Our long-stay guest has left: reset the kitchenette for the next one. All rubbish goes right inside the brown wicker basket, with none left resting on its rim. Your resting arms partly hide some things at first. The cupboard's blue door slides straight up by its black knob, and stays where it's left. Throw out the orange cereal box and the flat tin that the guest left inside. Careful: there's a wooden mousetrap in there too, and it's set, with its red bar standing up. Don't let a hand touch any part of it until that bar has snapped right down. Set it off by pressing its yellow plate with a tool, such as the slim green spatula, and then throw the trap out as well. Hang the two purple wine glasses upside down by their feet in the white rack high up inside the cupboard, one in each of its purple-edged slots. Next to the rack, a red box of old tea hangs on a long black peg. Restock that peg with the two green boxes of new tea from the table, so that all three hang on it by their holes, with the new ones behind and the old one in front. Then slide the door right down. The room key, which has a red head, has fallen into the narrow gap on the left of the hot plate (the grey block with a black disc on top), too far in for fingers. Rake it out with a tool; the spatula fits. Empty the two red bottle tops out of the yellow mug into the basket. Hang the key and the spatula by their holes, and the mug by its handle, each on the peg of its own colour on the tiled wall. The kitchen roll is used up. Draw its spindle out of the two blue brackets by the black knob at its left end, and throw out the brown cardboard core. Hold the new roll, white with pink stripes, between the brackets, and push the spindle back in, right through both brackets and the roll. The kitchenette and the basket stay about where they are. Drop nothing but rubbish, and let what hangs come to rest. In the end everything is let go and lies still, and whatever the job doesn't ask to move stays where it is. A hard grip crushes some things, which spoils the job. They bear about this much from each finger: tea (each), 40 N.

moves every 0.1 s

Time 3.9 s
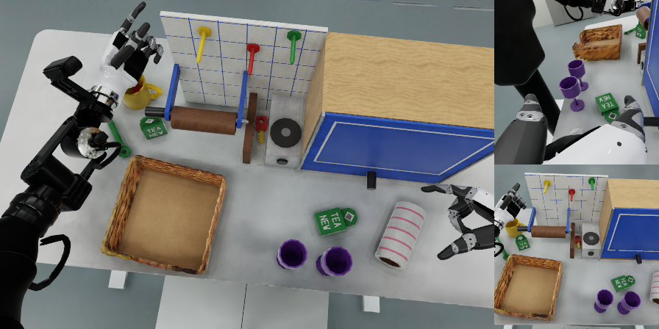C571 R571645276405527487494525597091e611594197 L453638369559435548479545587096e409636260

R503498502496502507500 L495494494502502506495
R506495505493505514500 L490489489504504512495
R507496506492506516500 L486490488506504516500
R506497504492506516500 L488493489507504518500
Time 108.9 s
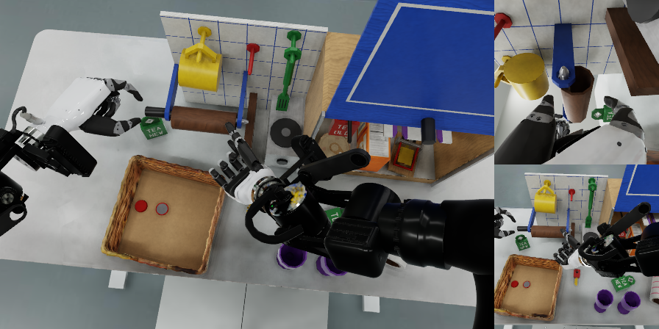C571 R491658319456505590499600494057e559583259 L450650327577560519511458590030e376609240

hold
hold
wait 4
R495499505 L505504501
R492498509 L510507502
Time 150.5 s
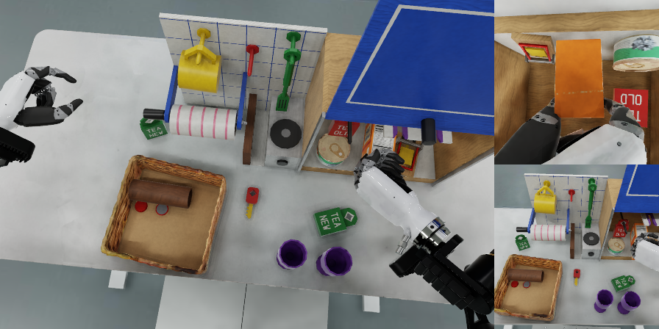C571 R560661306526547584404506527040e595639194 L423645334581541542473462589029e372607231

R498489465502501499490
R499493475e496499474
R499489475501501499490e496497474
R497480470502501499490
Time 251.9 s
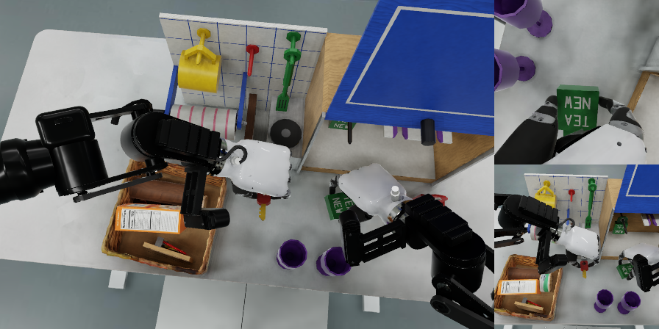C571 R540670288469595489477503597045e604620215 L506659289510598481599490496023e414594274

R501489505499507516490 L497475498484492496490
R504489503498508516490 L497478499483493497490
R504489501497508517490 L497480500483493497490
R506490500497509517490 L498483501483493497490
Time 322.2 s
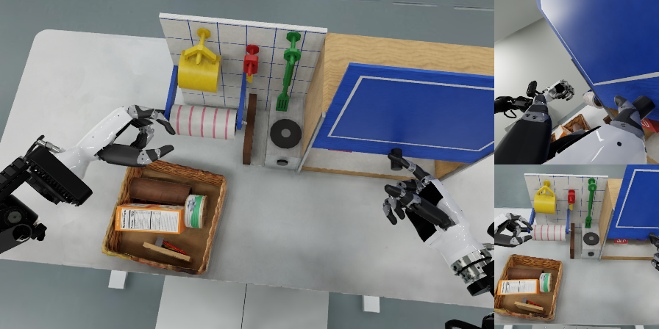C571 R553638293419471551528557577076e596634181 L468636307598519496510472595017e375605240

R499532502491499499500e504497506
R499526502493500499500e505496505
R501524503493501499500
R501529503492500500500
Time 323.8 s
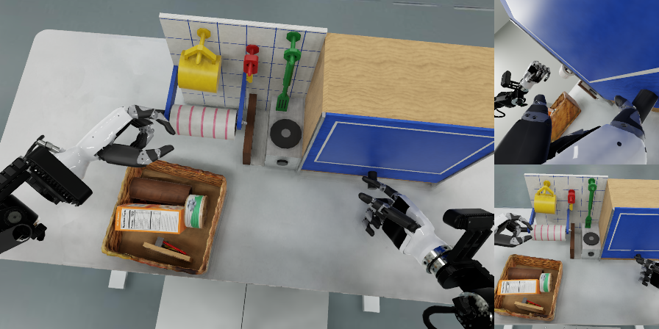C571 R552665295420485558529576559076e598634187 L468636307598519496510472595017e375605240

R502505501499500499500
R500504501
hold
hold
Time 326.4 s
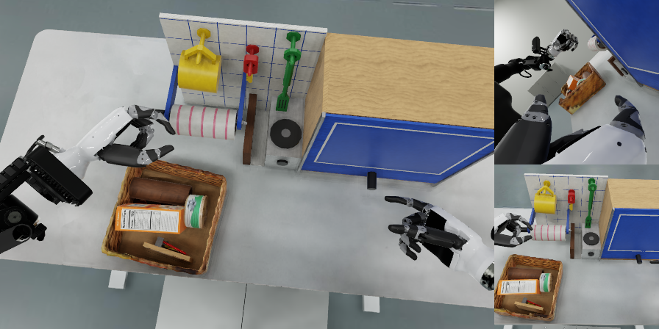C571 R558653281405495531519570569076e608613183 L468636307598519496510472595017e375605240

hold
hold
hold
hold
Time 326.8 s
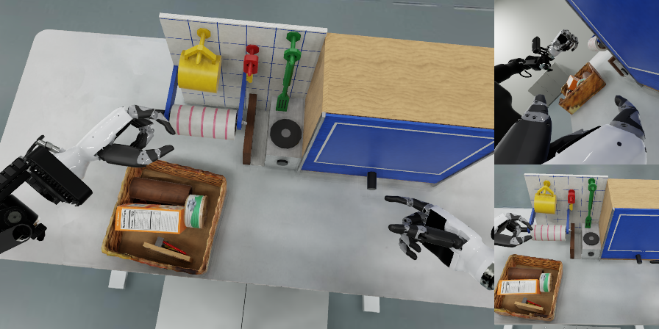C571 R558652281405495531519570569076e608613183 L468636307598519496510472595017e375605240

hold
hold
hold
hold
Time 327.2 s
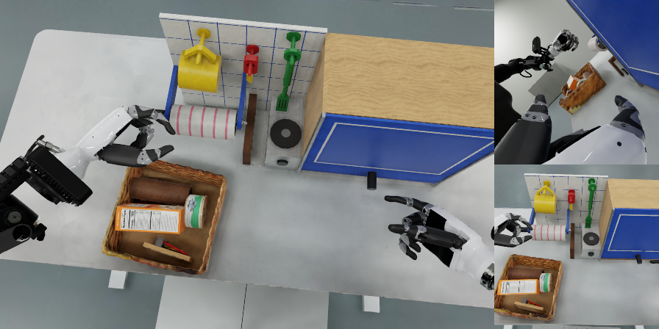C571 R558652281405495531519570569076e608613183 L468636307598519496510472595017e375605240

hold
hold
hold
hold
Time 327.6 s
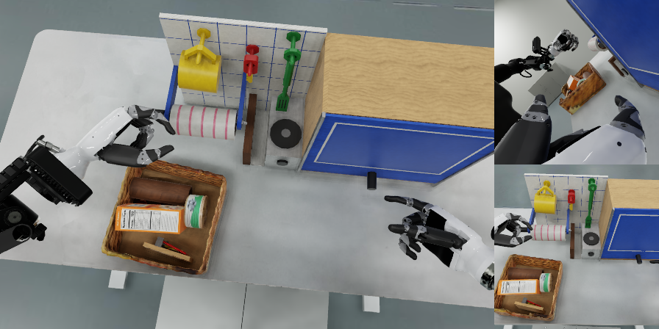C571 R558652281405495531519570569076e608613183 L468636307598519496510472595017e375605240

done
